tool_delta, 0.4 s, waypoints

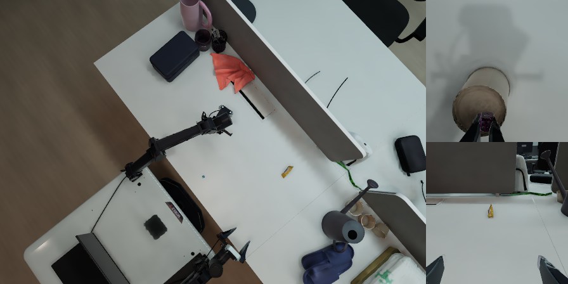R 135 1227 -267, 71 4 70, 70 4 -71, 88. L 34 1263 281, 21 94 29, 81 0 -58, 11. Camera 1383, 0 99 15, 100 0 0

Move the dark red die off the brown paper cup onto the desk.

R500500500 L434633470476511546493
